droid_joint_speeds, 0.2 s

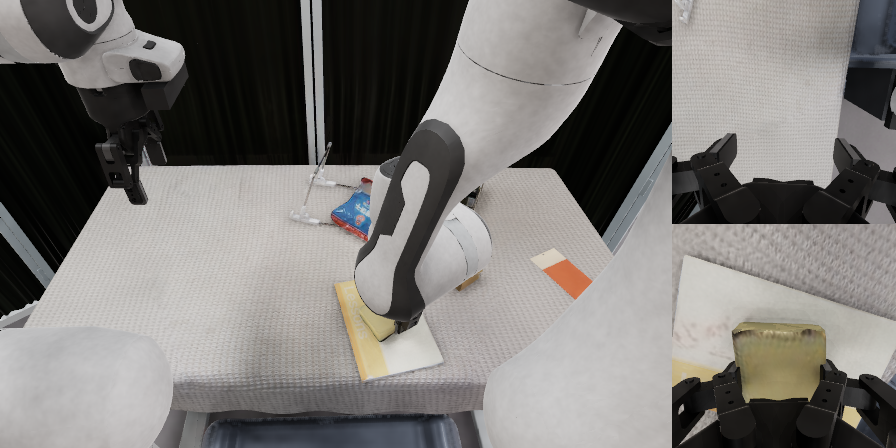R joints 15 6 9 -167 -10 174 49, 296 -102 31, 1 0 -100, -86 -51 -1, 59. L joints 1 -40 -1 -153 1 113 44, 333 256 316, 0 2 -100, -100 -2 0, 85. Camera -141 -16 669, 73 1 -69, 0 -100 -2

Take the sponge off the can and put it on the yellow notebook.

[-0.02, -0.02, 0.03, 0.01, 0.05, -0.04, -0.03, 0.00, 0.00, 0.00, 0.00, 0.00, 0.00, 0.00, 0.00, 0.00]
